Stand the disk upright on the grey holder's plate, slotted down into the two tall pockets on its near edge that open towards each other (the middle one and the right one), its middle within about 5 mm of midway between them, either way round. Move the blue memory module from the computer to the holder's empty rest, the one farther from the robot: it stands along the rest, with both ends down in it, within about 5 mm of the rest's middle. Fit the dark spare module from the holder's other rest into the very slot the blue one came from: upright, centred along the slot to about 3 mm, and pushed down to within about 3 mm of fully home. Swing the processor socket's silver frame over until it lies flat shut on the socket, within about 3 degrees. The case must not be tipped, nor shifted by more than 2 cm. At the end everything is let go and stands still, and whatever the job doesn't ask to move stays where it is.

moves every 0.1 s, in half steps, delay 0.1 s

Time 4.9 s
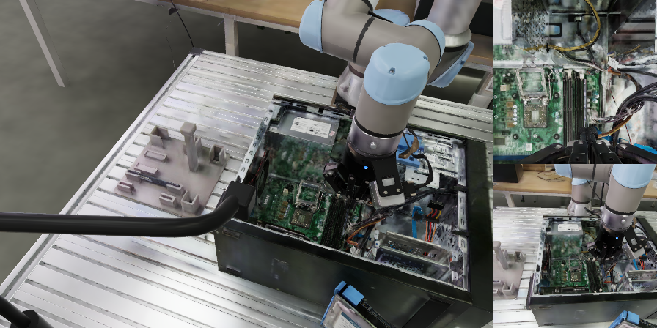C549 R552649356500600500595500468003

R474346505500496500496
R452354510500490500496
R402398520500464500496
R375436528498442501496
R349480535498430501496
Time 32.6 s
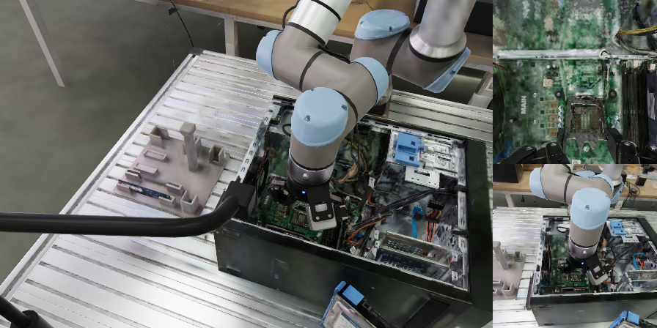C549 R531668359503599510595500468049

R496526491493500503490
R497528493494500502490
R498520496
R500510500
hold
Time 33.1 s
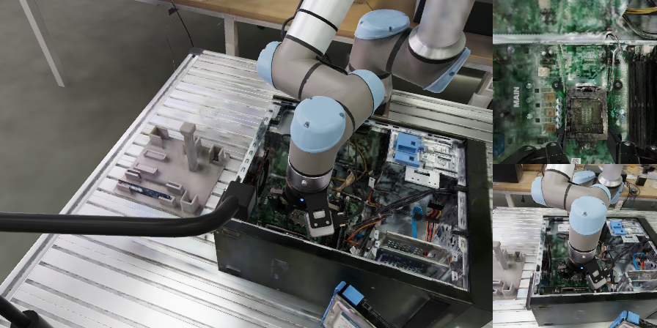C549 R530673357502600505595500468049

hold
hold
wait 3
R502502504500500500514
R502500504500500500507
R501500502500500500507
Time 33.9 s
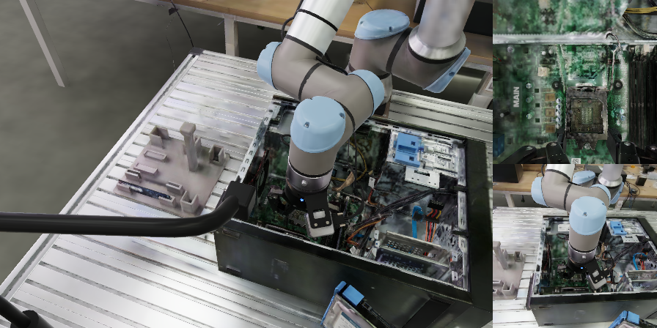C549 R530673357502600505595500468051

hold
R499488503494500501500
R501482506488500503500
R504476509490500502500
R503476507
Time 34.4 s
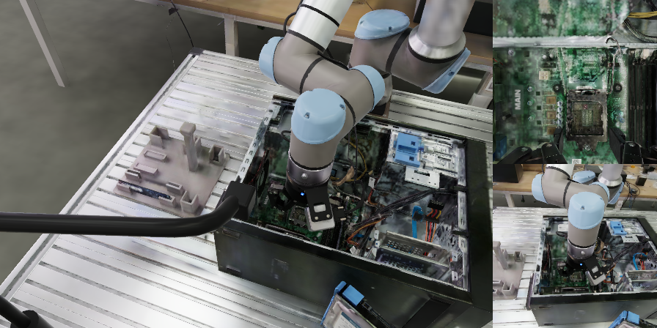C549 R530671358501600501595500468055

R502482504
R500490500
hold
hold
R499498498498500501472
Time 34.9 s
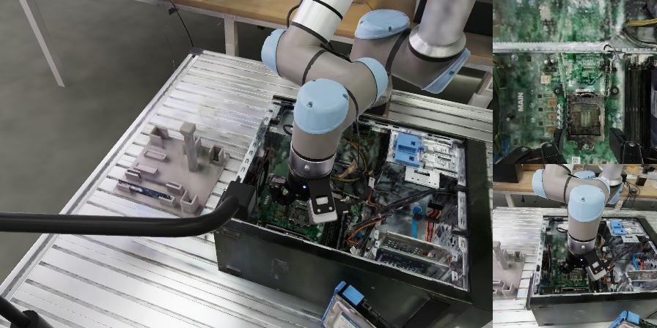C549 R531669359501600501595500468055

R499498498499502503472
R499500498498502501474
R500502500500500500489
R500504500
R501506502
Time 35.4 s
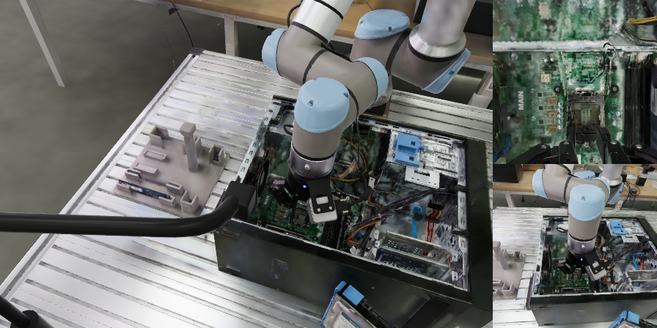C549 R531669359500600500595500468027

R500508500
R500510500
R500510500
R500508500
R501508502
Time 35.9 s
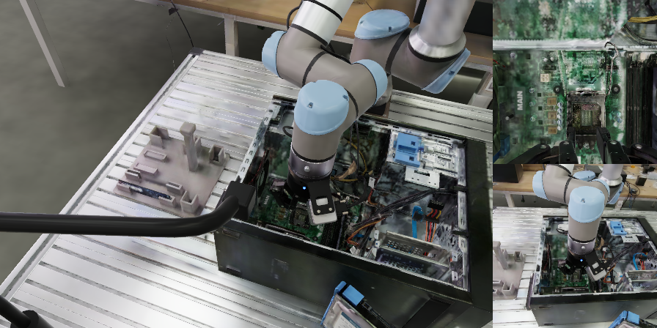C549 R531670359500600500595500468027

R500508500
R500508500
R500508500
R500508500
R501508502
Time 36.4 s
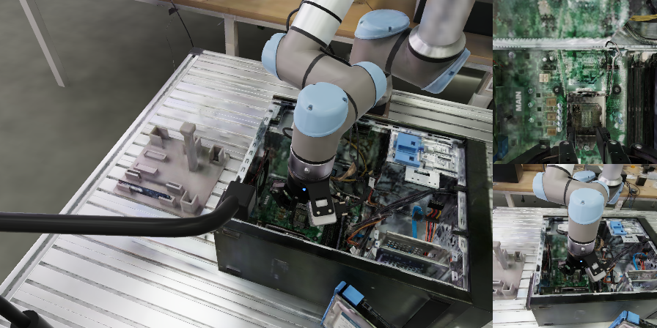C549 R531671359500600500595500468027

R501508502
R500508500
R500508500
R500506500
R500504500
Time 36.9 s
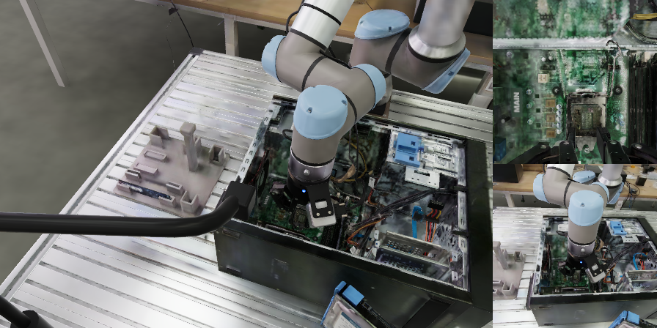C549 R531672359500600500595500468027

R500504500
R500506500
R500504500
R500504500
hold
R500504500
R501504502
R501504502
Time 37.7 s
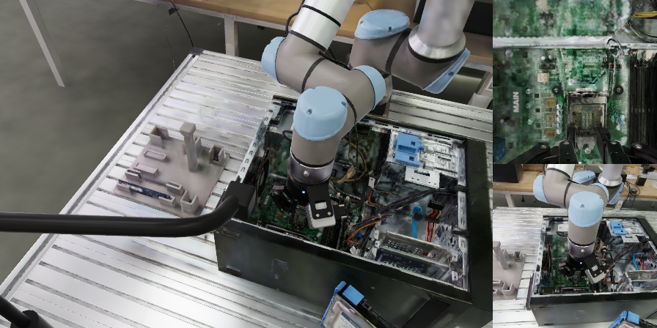C549 R530673359500600500595500468027

R500500500
hold
R500498500
hold
hold
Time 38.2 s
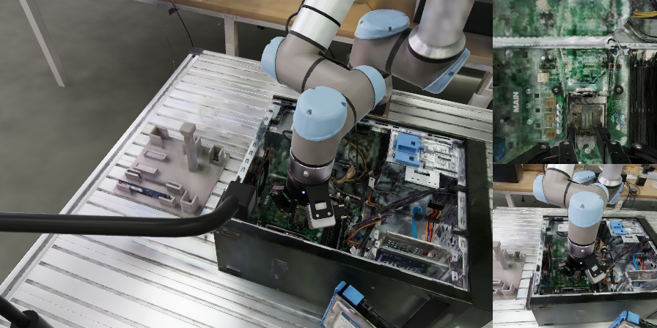C549 R530673359500600500595500468027

R500468500498500501518
R500436500498500501518
R499392498498500501517
R497374497
R497356499
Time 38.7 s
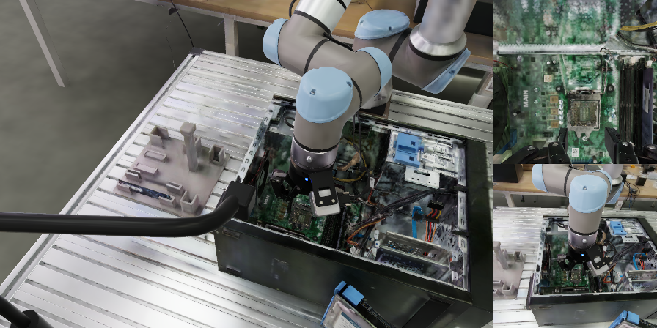C549 R531661359500600500595500468046

R499350498
R503350488
R506352478
R520394439500470500500
R529430407500440500500
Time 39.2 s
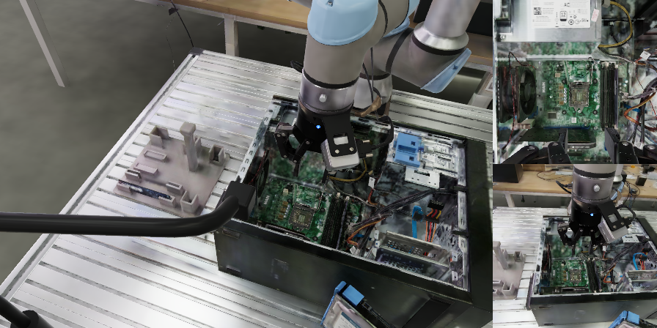C549 R531629356500600500595500470046

R540476371501418502500
R542492364501418502500
R544504359500420500500
R544504359500420500500
R542504364500424500500
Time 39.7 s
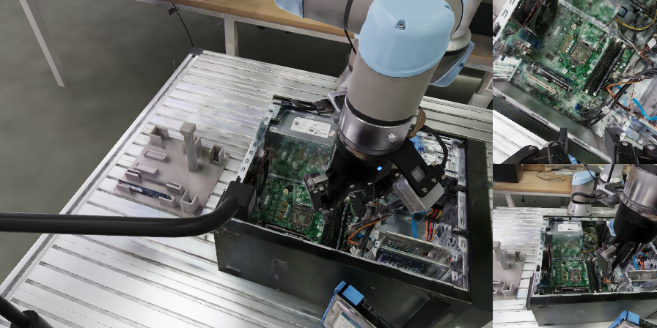C549 R540623328500600500596500528046

R540504371500428500500
R532502397500440500500
R526502415500452500500
R515502454500474500500
R507502480500490500500
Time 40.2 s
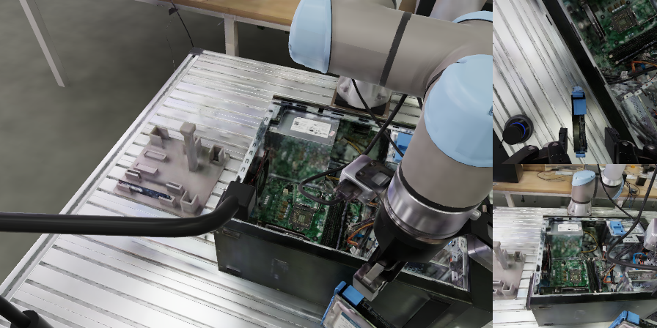C549 R548623304500600500572500569046

hold
hold
hold
hold
R499520498500500500488
R499542498500500500488
